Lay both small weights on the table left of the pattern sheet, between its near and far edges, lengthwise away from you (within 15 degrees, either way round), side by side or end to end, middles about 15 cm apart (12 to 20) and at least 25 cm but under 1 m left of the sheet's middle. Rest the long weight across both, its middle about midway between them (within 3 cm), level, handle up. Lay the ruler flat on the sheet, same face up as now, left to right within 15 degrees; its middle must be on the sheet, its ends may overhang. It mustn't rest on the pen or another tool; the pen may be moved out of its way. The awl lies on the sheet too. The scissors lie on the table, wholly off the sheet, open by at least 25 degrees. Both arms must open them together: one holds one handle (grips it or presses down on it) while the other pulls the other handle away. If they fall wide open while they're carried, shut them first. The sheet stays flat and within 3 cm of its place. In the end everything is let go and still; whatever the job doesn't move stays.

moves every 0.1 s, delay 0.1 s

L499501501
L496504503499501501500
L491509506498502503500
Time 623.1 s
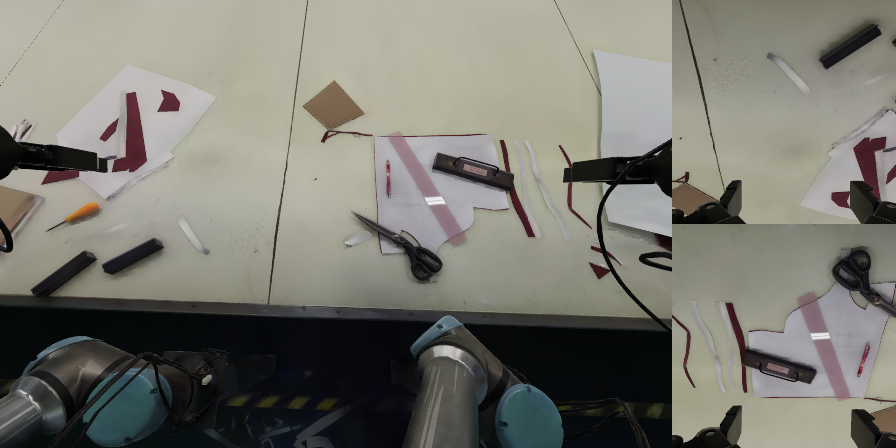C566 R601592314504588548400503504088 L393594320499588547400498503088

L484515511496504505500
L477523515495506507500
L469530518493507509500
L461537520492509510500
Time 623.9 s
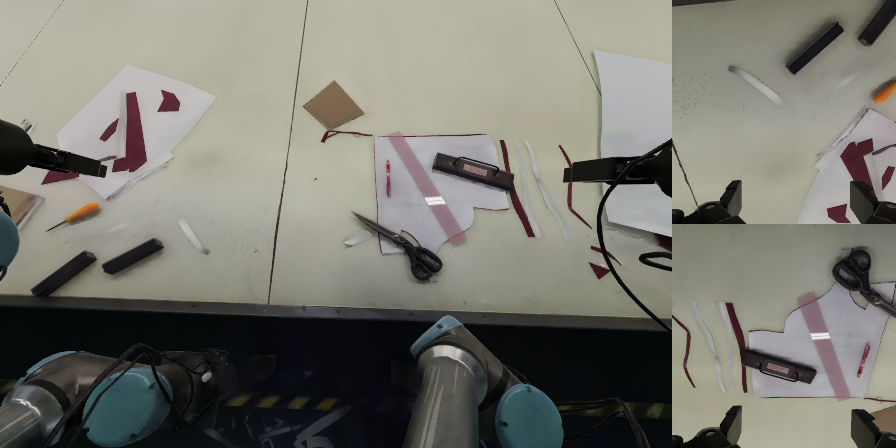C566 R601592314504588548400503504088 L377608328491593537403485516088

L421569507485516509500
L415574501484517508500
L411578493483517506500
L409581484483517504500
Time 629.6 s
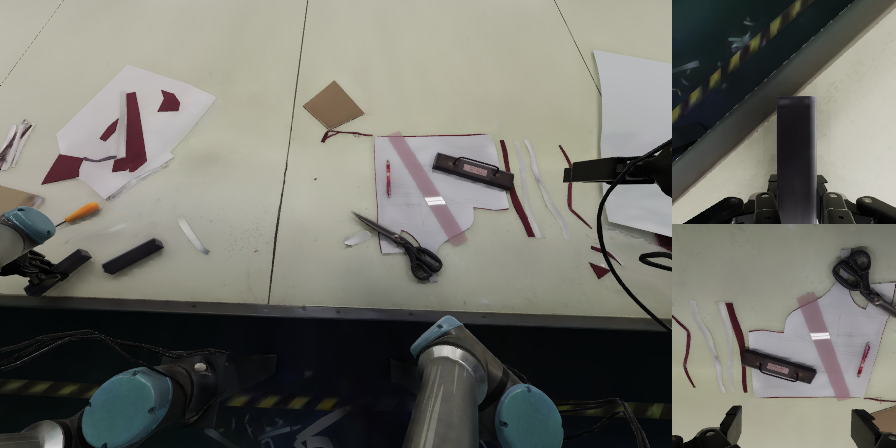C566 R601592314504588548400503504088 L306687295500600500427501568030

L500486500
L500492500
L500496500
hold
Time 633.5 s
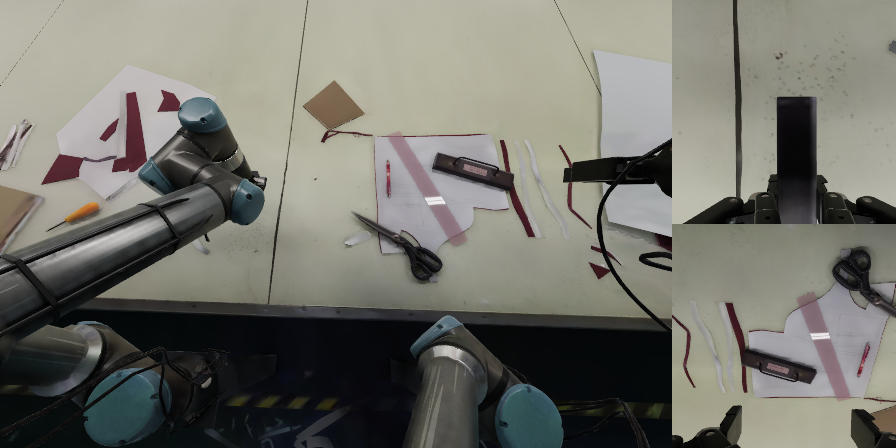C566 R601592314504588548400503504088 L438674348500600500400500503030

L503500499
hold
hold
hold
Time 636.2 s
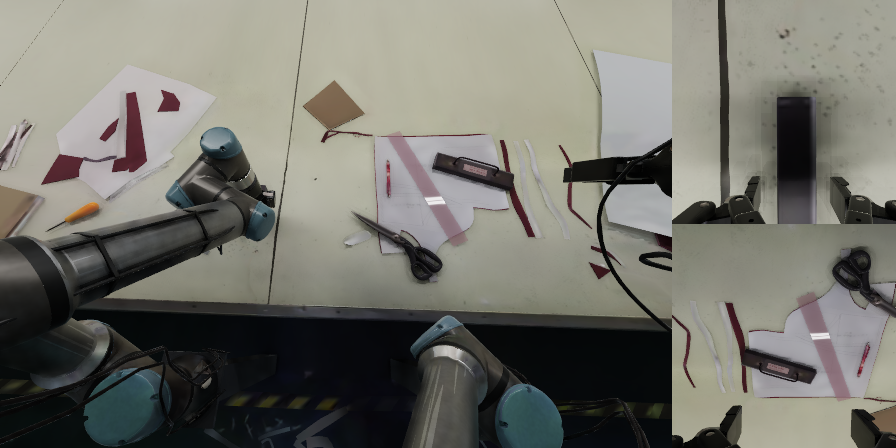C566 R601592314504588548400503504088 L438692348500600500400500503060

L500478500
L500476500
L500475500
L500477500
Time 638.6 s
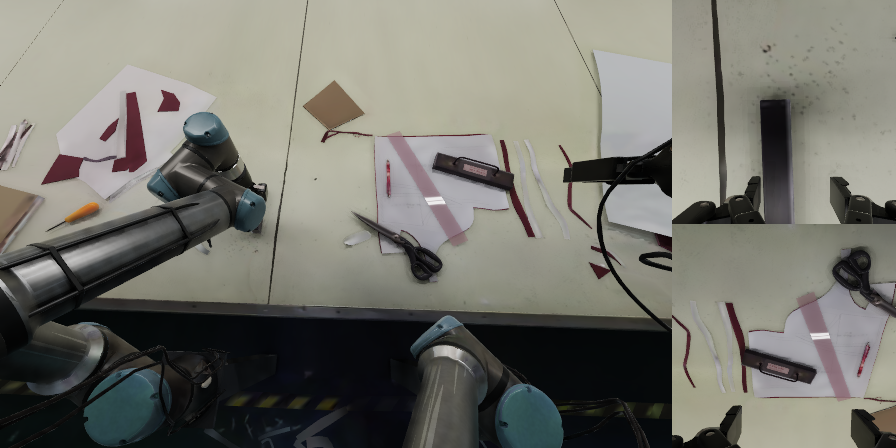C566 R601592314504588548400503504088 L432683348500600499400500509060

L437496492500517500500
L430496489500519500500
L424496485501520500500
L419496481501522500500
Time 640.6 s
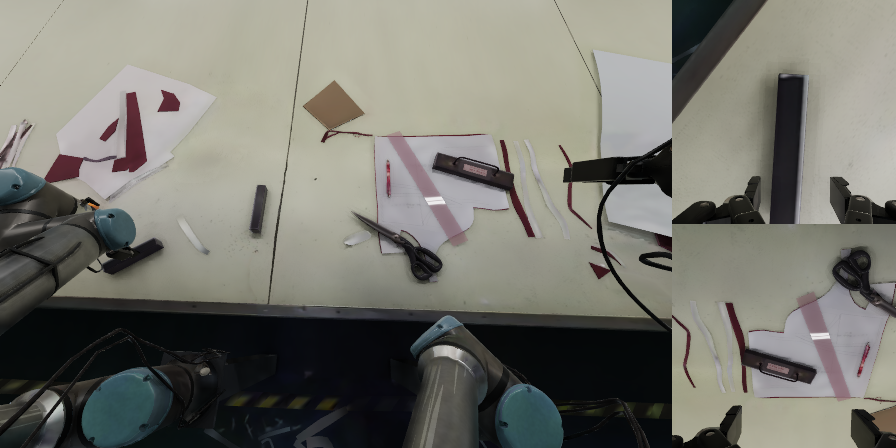C566 R601592314504588548400503504088 L354682312500600499442501582060

L489499487501505500500
L493499492
L497499496
L498499497
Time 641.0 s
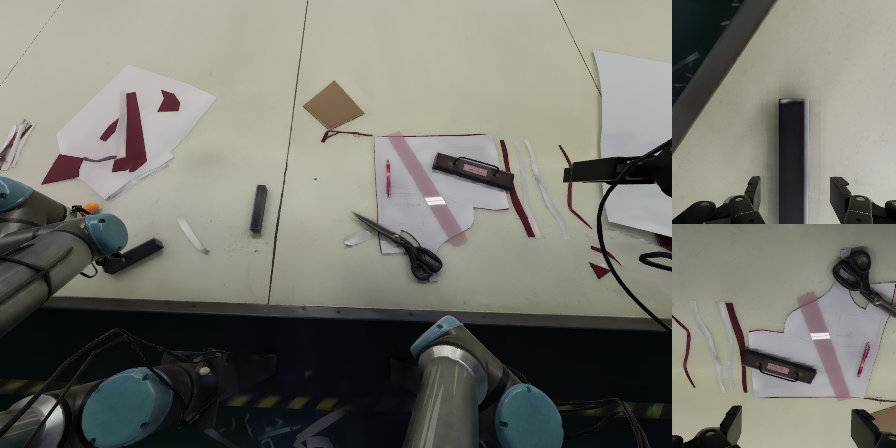C566 R601592314504588548400503504088 L351682309500600500446500584060

L499499498
hold
hold
hold
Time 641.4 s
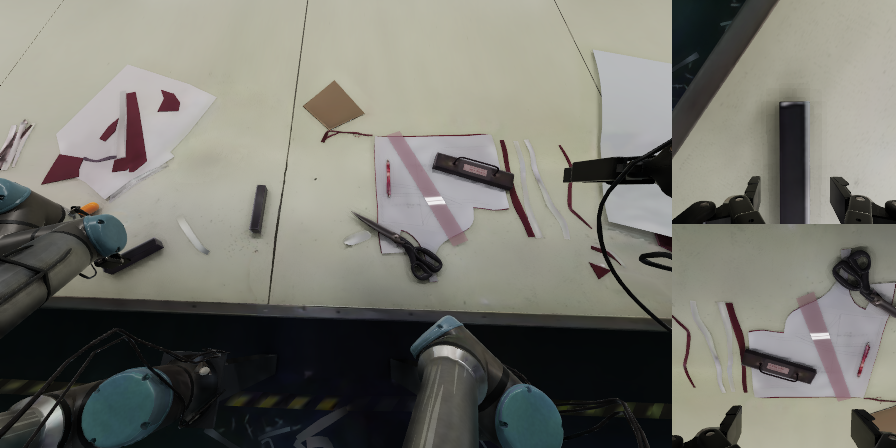C566 R601592314504588548400503504088 L351681309500600500446500584060

L500511501
L501533503
L501544503
L502539502
L502528501
L502517500
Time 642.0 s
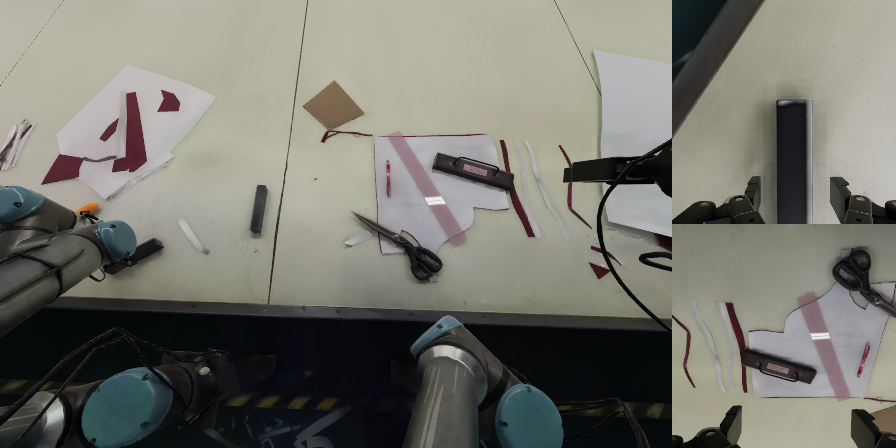C566 R601592314504588548400503504088 L351690309500600500446500584060

L501509500
L501505500
L500502500
L500501500
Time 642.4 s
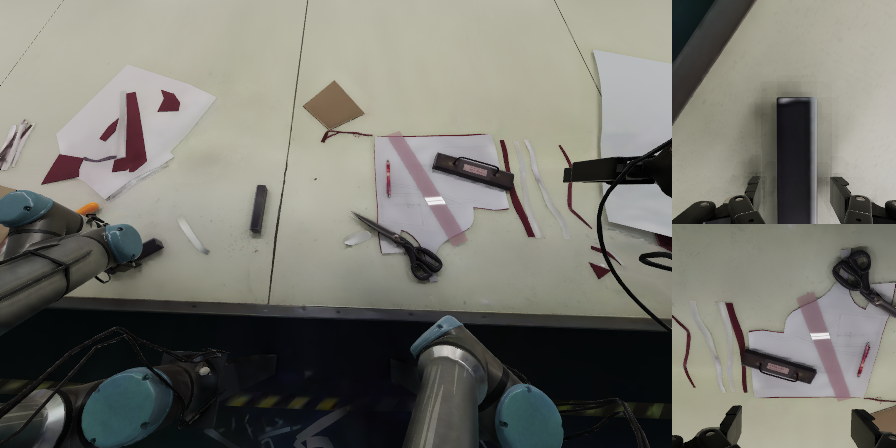C566 R601592314504588548400503504088 L351693309500600500446500584060

hold
hold
hold
L500498500500499500460
L500498501500499500460
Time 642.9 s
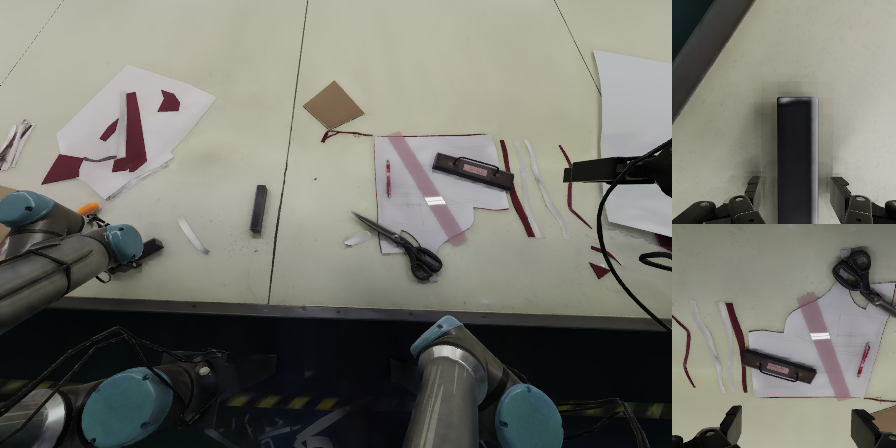C566 R601592314504588548400503504088 L351693309500600500446500584060

L500498501500499500460
L500498501
L500499501500500500460
L500499501500500500466
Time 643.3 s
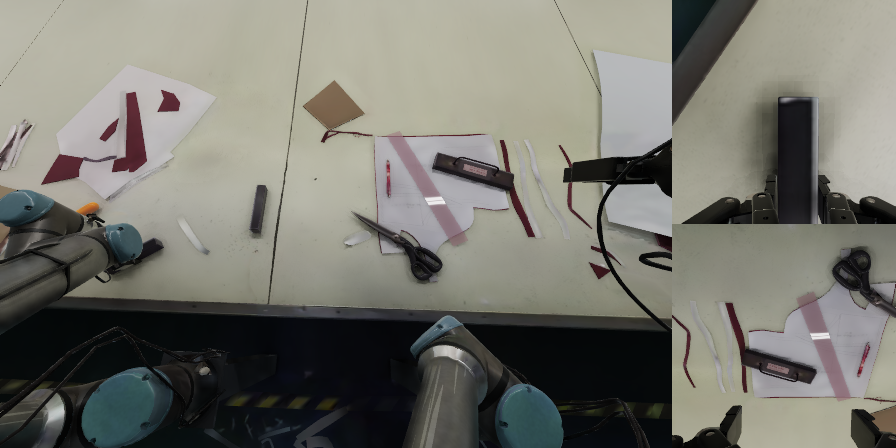C566 R601592314504588548400503504088 L351692309500600500445500584030

L500499501500500500470
L500499501500500500470
L500493501500500500470
L500488500
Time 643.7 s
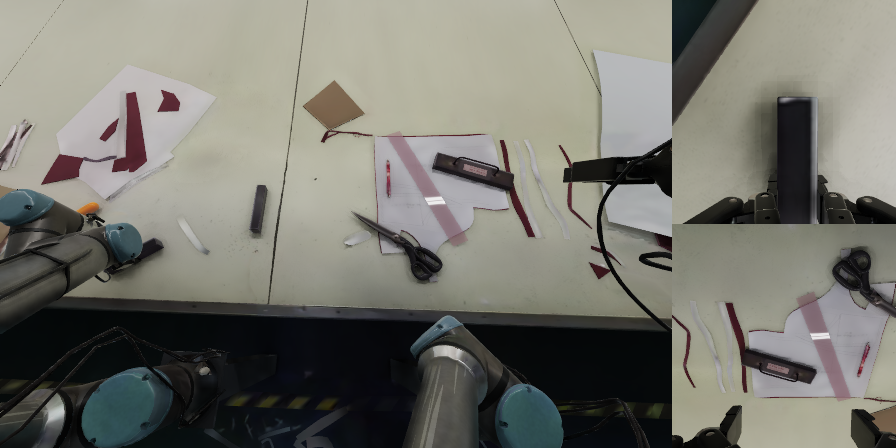C566 R601592314504588548400503504088 L351692309500600500445501584030

L500482500
L500479500
L500478500
L500483500
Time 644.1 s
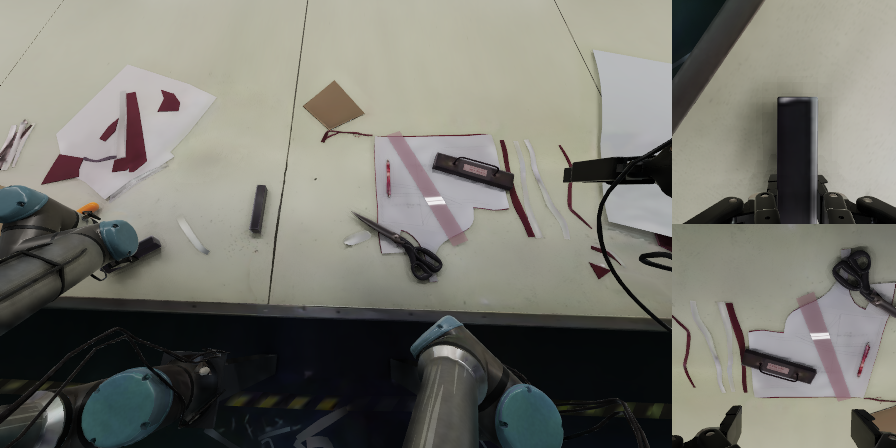C566 R601592314504588548400503504088 L351688309500600500445501584030

L500488500
L500494500
L500497500
hold
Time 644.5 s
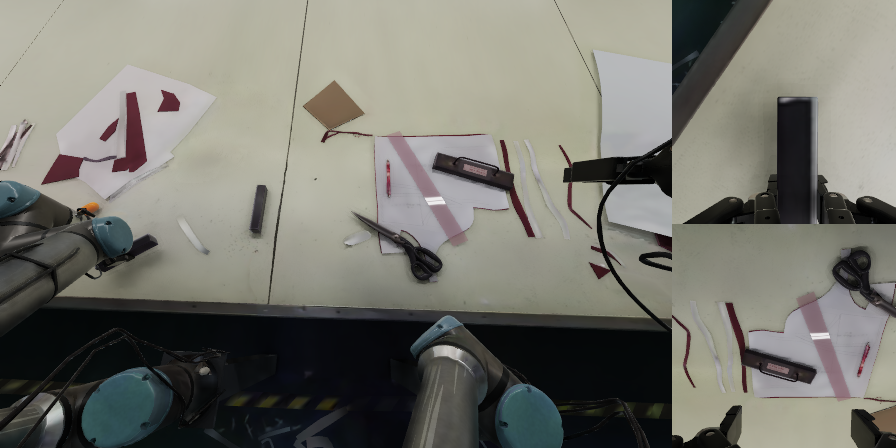C566 R601592314504588548400503504088 L351685309500600500445501584030

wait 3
L500500501
L503500504500498500490
L507499510500495500490
L512499516500491500490
L517499523500487500490
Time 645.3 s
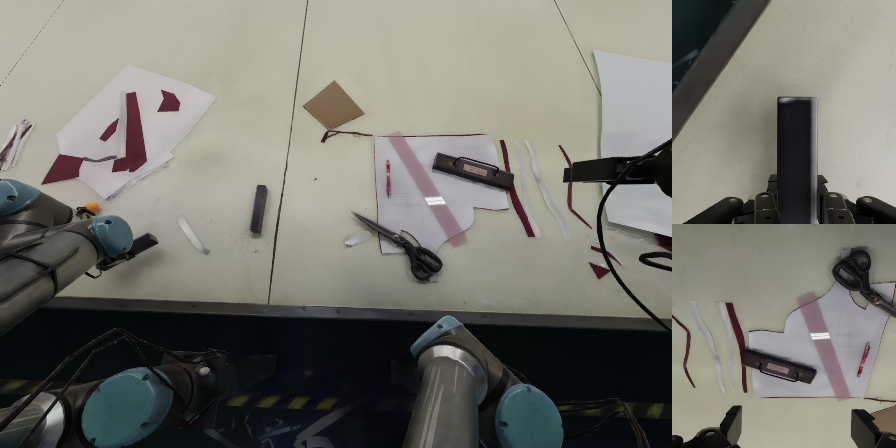C566 R601592314504588548400503504088 L352684311500600500443500582030

L523498529500483500490
L528498535500480500490
L534497539500477500490
L539497543500474500490
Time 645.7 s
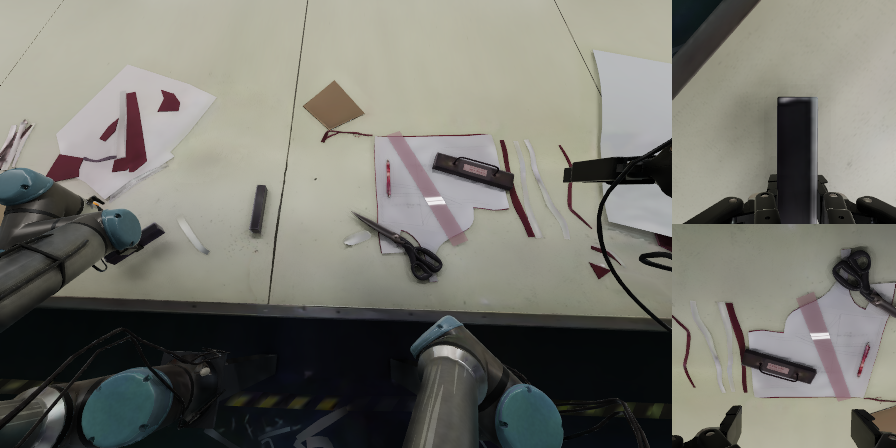C566 R601592314504588548400503504088 L358684318500600500432500573030

L544497545500472500490
L549497546500471500490
L552497546499470500490
L555497545499469500490
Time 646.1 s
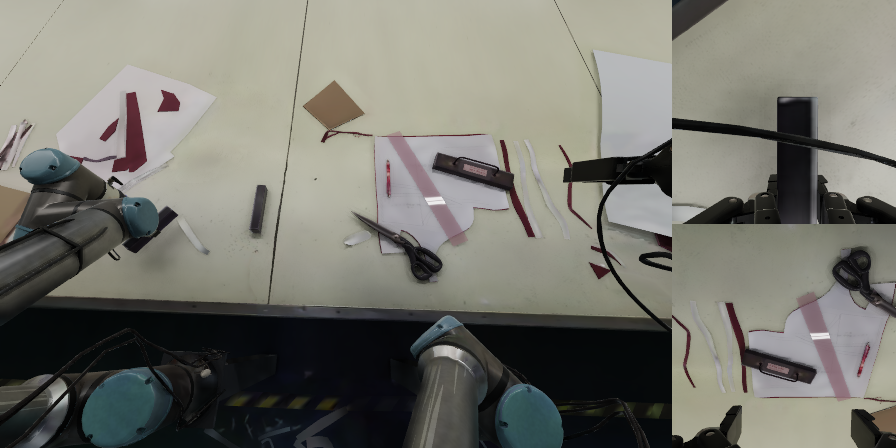C566 R601592314504588548400503504088 L369683329500600500417500555030

L557497543499469500490
L558498540500470500490
L558498537500471500490
L556499533500473500490
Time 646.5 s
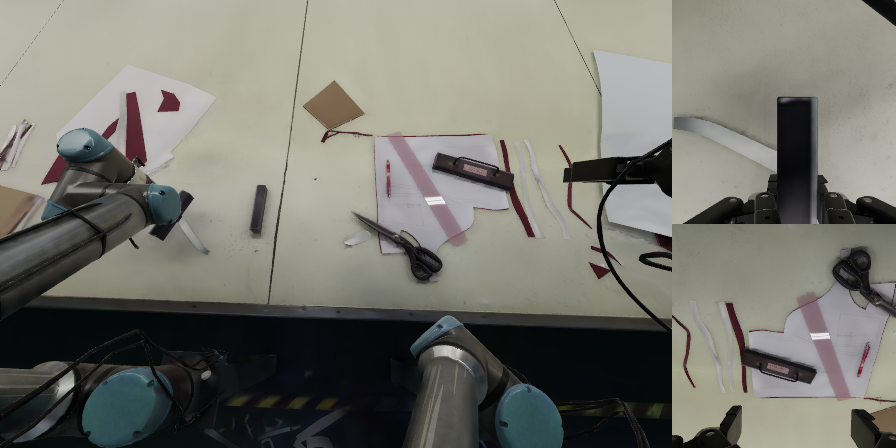C566 R601592314504588548400503504088 L381682338500600500406500535030

L553499529500475500490
L548499525499478500490
L542500520499481500490
L534500516499485500490
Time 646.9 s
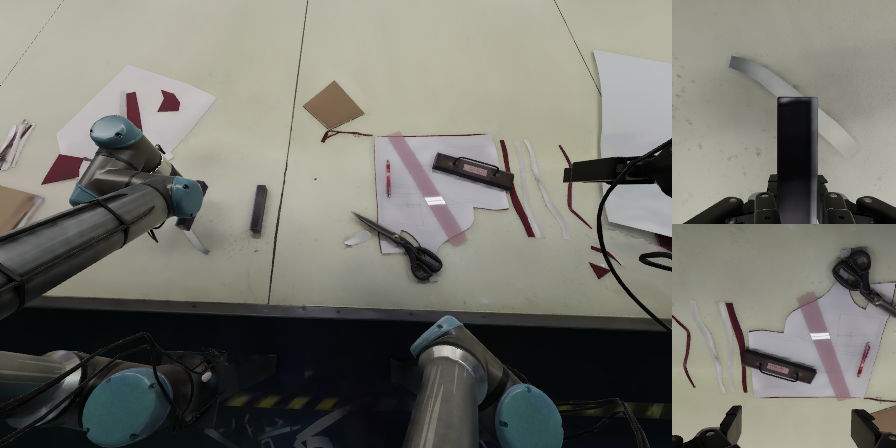C566 R601592314504588548400503504088 L395681346500600500401500512030

L525500511500489500490
L516501507500493500490
L509501504500496500490
L505501502
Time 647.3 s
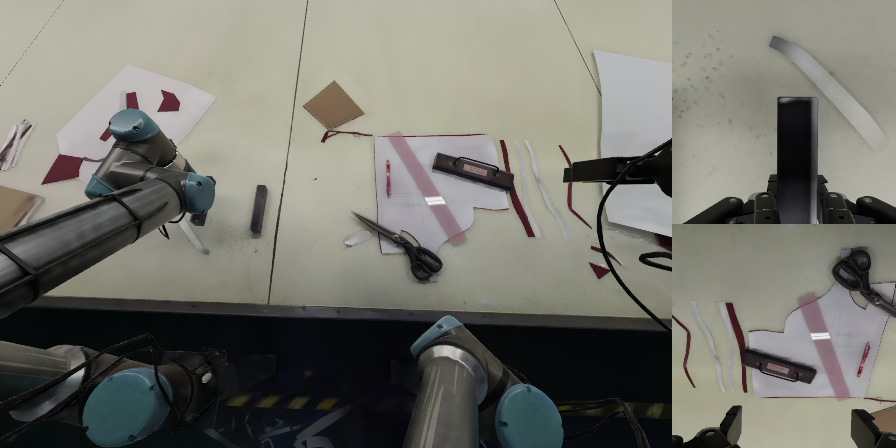C566 R601592314504588548400503504088 L400681349500600500400500504030

L502501501
hold
hold
hold
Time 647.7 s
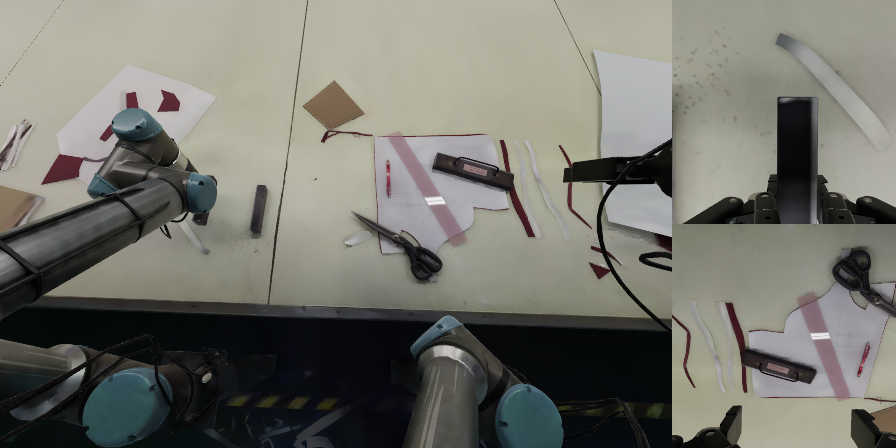C566 R601592314504588548400503504088 L401681349500600500400500503030

hold
L500512500
L500534500
L500544499
L499540498
L499529498
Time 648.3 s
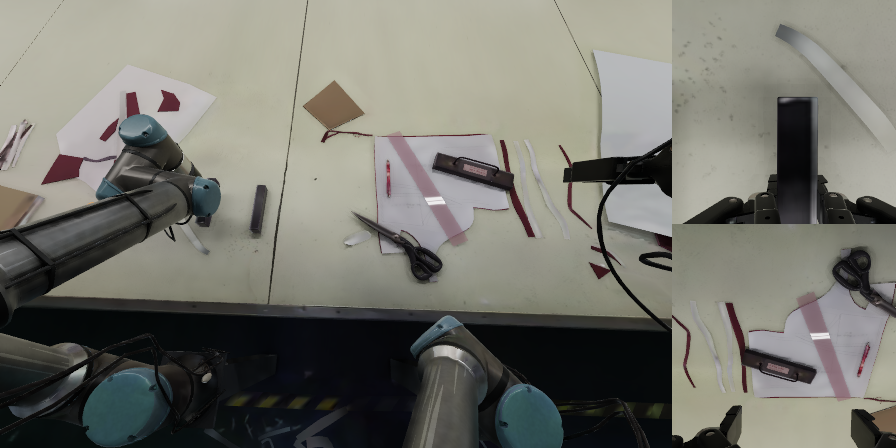C566 R601592314504588548400503504088 L401688350500600500400500503030

L499517498
L499509498
L500504498
L500502498
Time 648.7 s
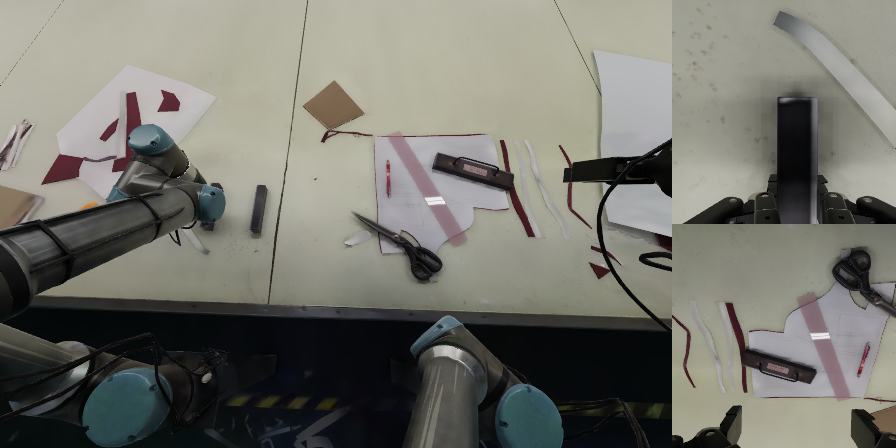C566 R601592314504588548400503504088 L401692350500600500400500503030

hold
hold
L500500500500500500514
L500499500500500500512
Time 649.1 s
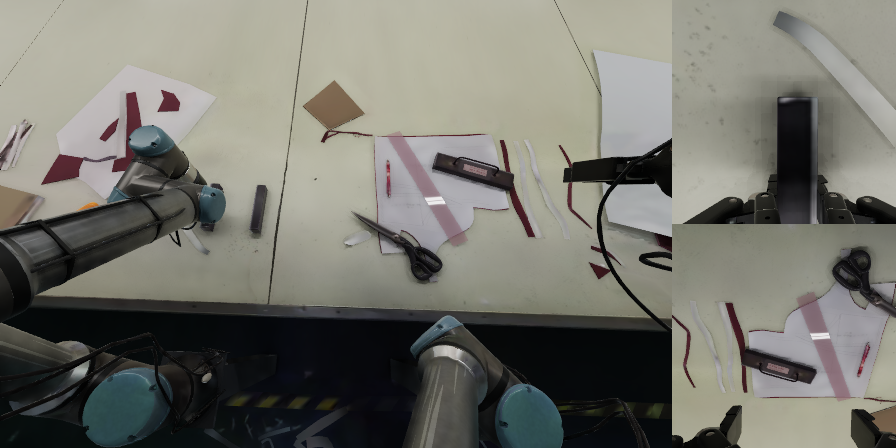C566 R601592314504588548400503504088 L401693349500600500400500503030

L500499500500500500512
L500499500500500500512
L500493500500500500511
L500487500
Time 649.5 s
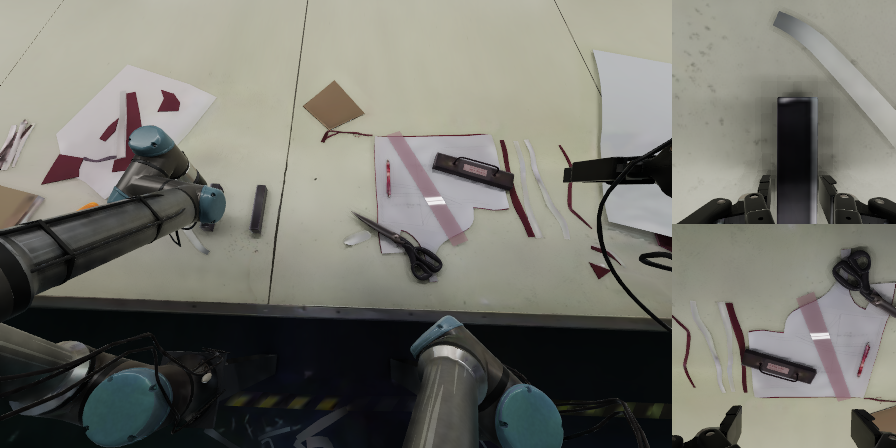C566 R601592314504588548400503504088 L401693349500600500400500503042

L500481500
L500477501
L500476501
L500475501
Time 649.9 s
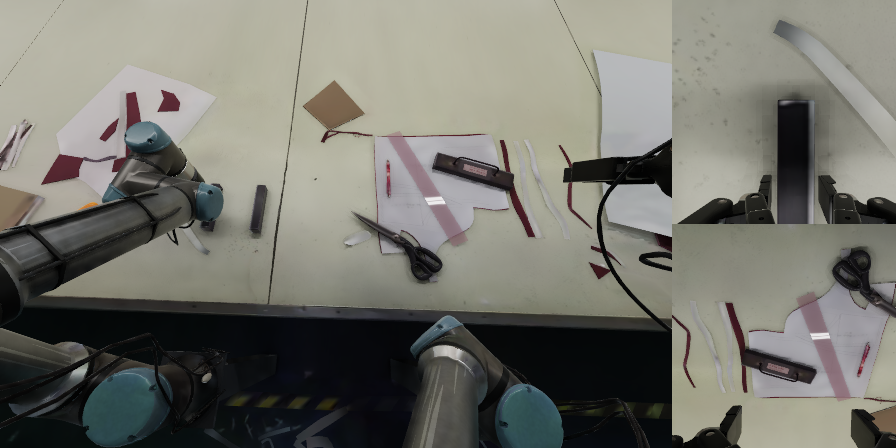C566 R601592314504588548400503504088 L401688349500600500400500503042

L500476501
L500475501
L500475501
L500475501
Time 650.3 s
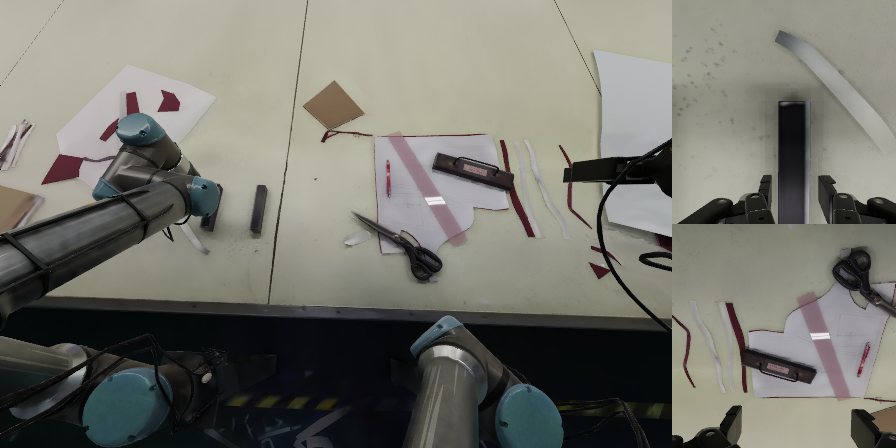C566 R601592314504588548400503504088 L401683349500600500400500503042

L500475501
L500474501
L500474502
L500475502
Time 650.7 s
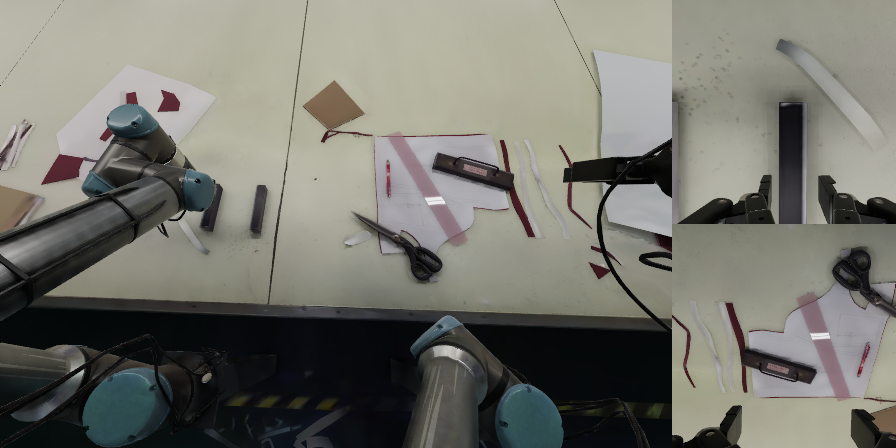C566 R601592314504588548400503504088 L401677349500600500400500503042

L500481502
L500487501
L500492501
L500496501
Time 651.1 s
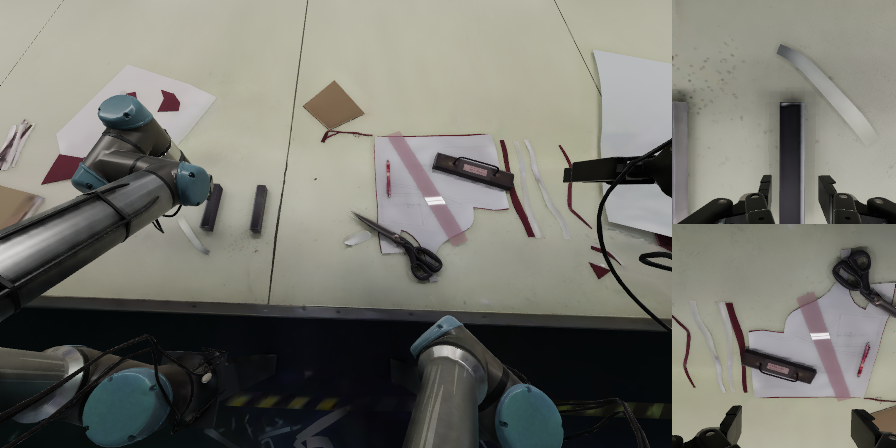C566 R601592314504588548400503504088 L401673349500600500400500503042

L500497501
hold
hold
hold
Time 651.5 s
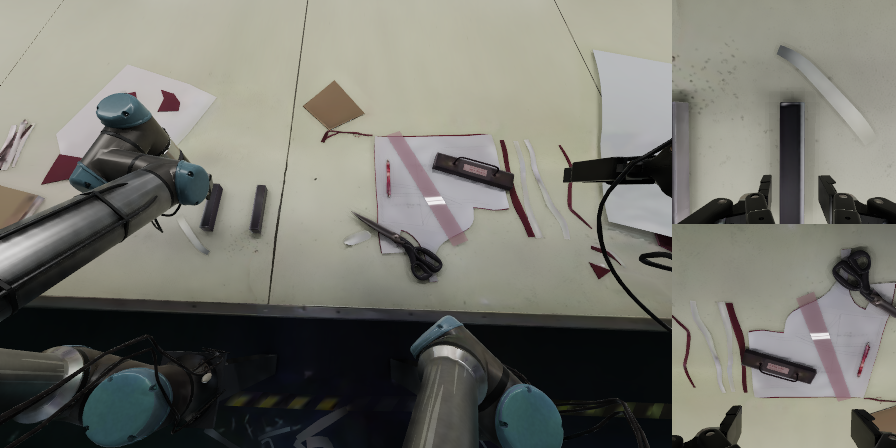C566 R601592314504588548400503504088 L401672349500600500400500503042

R499505503499498500500
R496520512496494500500
R488544524492487500500
R476573537488479499500
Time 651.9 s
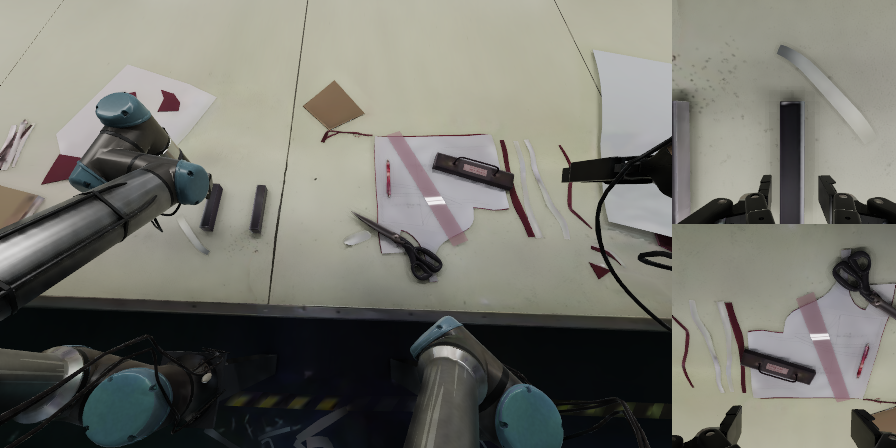C566 R601594316503588547400503501088 L401672349500600500400500503042

R459603546483471498500
R462588537486475498500
R445607536483470497500
R427624529481466495500
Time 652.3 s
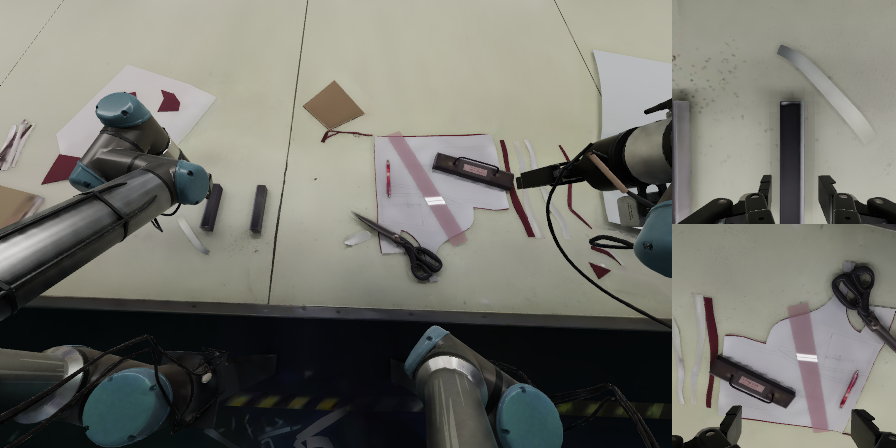C566 R593616326495593535402503479088 L401672349500600500400500503042

R437602521485472495500
R421618511483468493500
R440587503488476495500
R427601492486471493500
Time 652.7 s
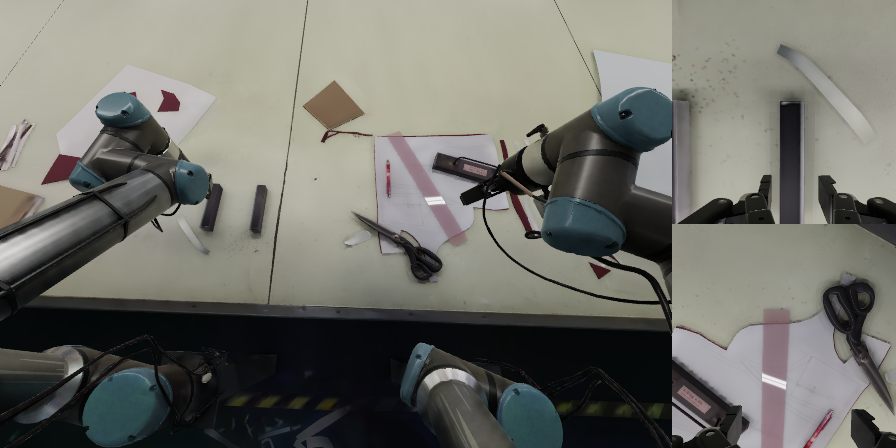C566 R578639331492597522410502457088 L401672349500600500400500503042

R420609480485469491500
R435588480488474493500
R435589471488474492500
R443579468490476492500
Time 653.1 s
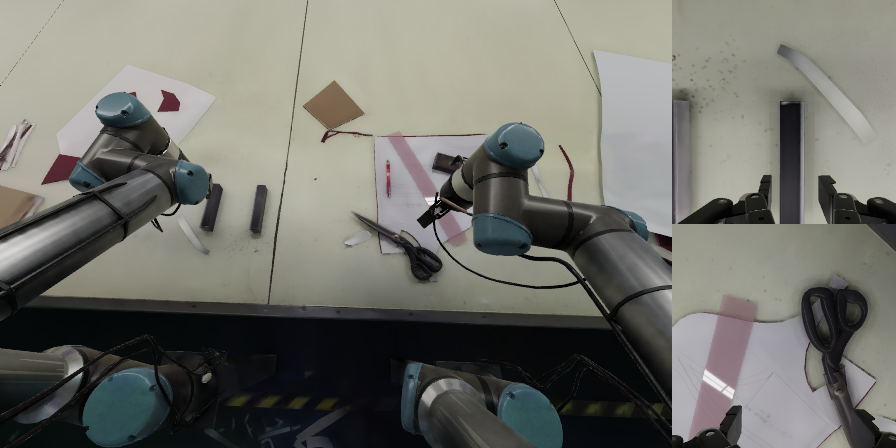C566 R559665327495600508424501435088 L401672349500600500400500503042

R454565470492480493500
R468546477494486495500
R480528485496491497500
R490515491498495499500
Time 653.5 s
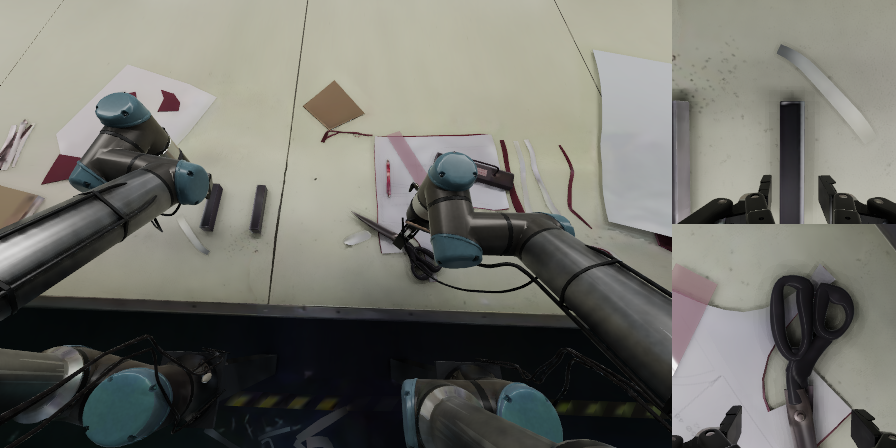C566 R549680321499600501435500424088 L401672349500600500400500503042

R495507496
R498503498
R499502499
hold
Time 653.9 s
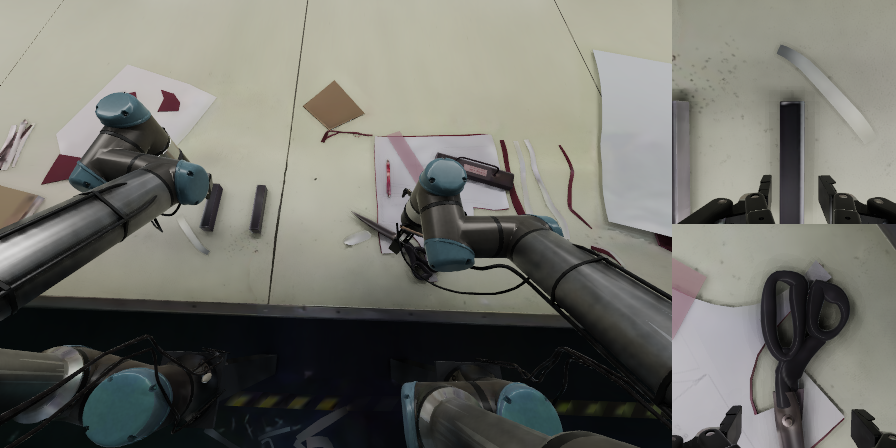C566 R548681320500600500436500423088 L401672349500600500400500503042

hold
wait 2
R500512502
R501534505
R502546506
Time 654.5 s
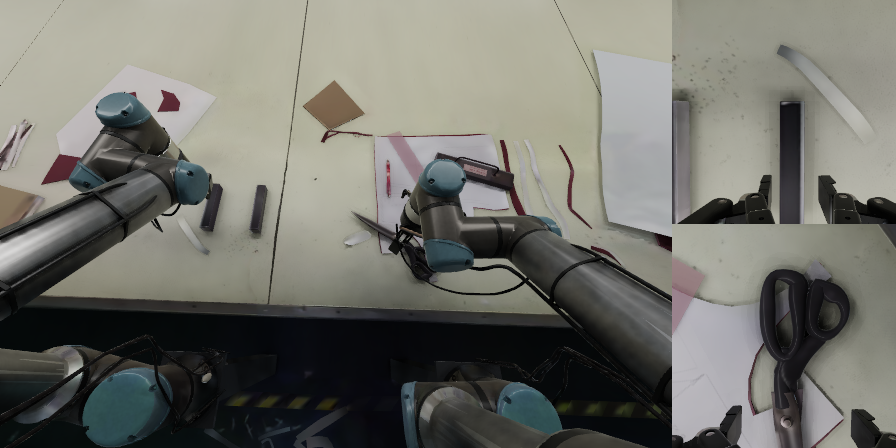C566 R548683320500600500436500423088 L401672349500600500400500503042

R502540505
R502529503
R501516502
R501508501
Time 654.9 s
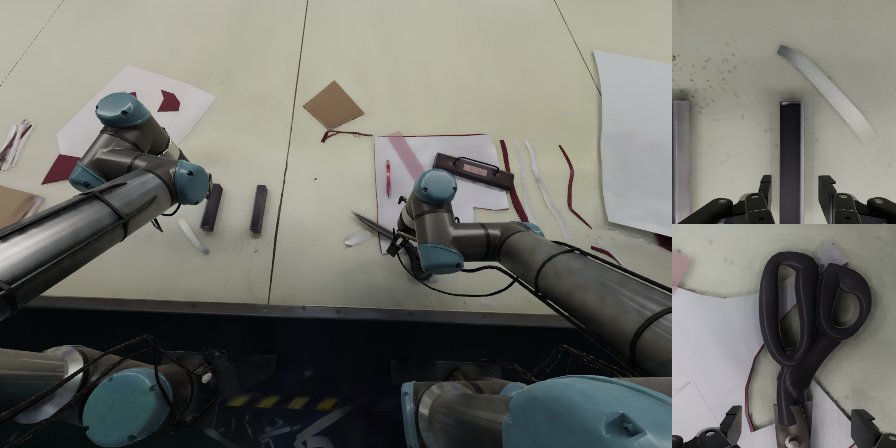C566 R548692321500600500436500423088 L401672349500600500400500503042

R501504501
hold
hold
hold
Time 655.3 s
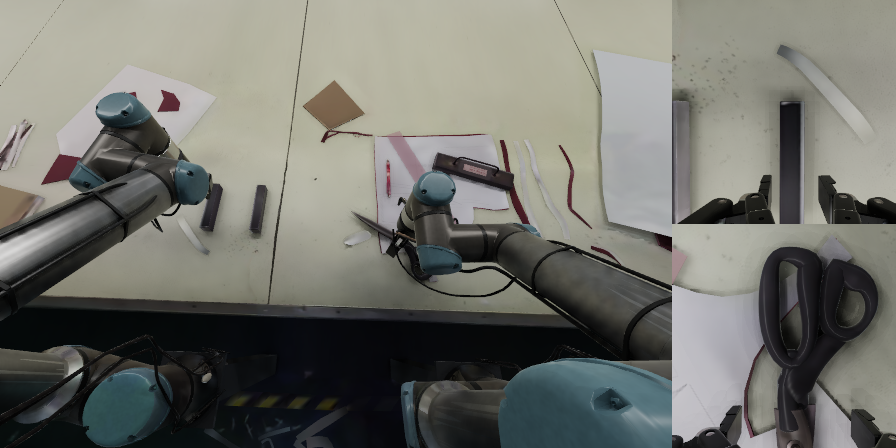C566 R548694322500600500436500423088 L401672349500600500400500503042

hold
hold
R500499500500500500460
R500499500500500500460
R499499500500500500460
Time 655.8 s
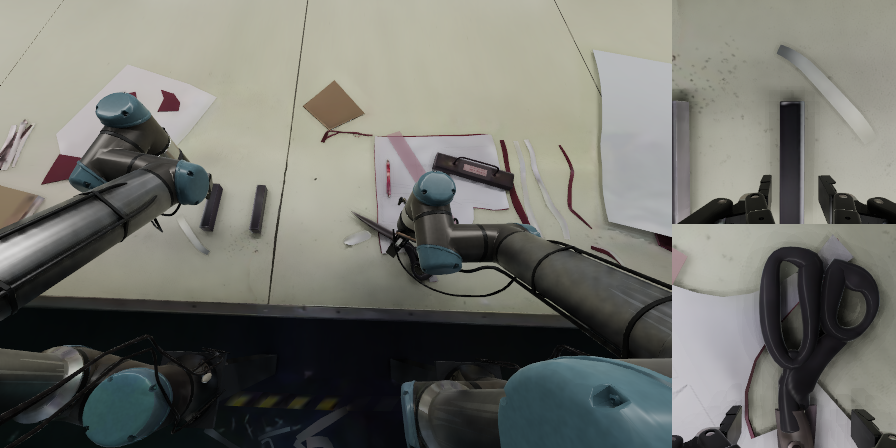C566 R548694322500600500436500423088 L401672349500600500400500503042

R499499500
R499498500500500500460
R500498500500500500460
R500499500500500500460
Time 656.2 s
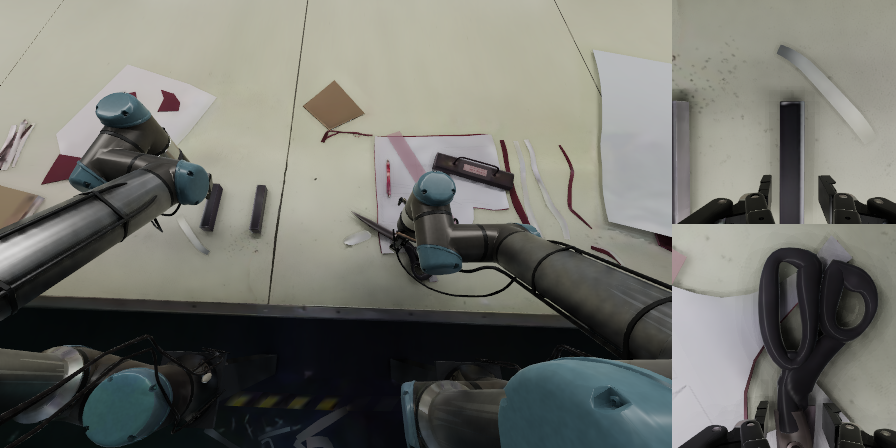C566 R548693321500600500436500423048 L401672349500600500400500503042

R500499500500500500460
R500500500500500500464
R500500500500500500467
R500500501500500500467
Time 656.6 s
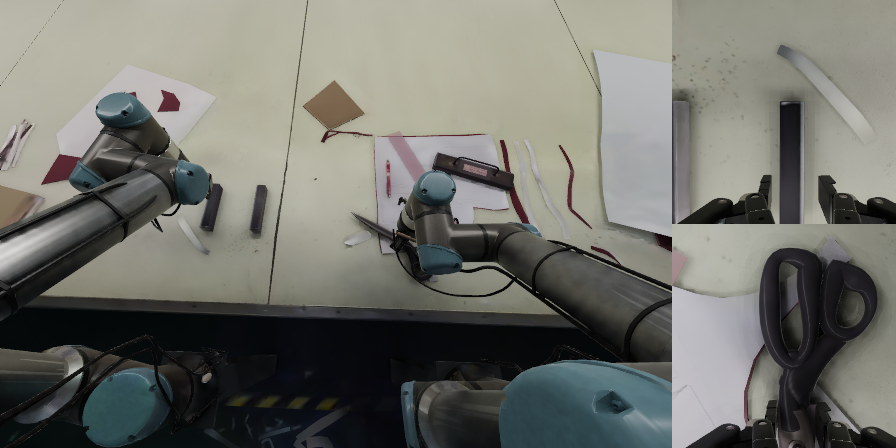C566 R548693321500600500436500423034 L401672349500600500400500503042

R500500501500500500467
R500494501
R500488500
R500482500
R500478500
R500478500
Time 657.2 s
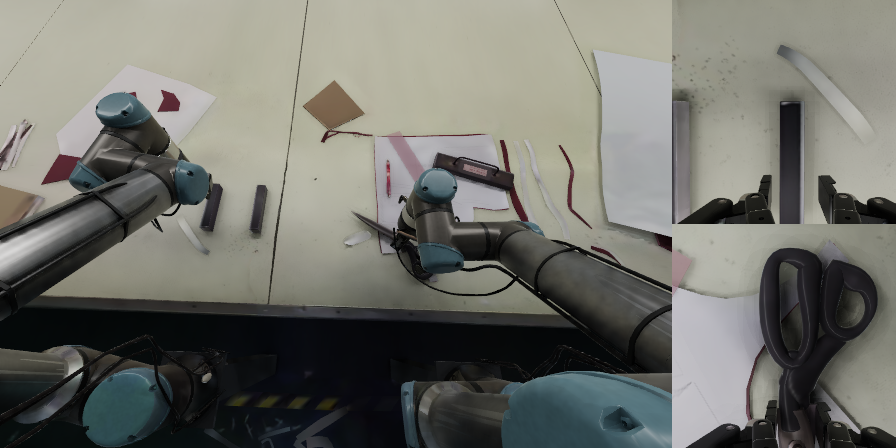C566 R548691322500600500436499423034 L401672349500600500400500503042

R500483500
R500488500
R500493500
R500497500
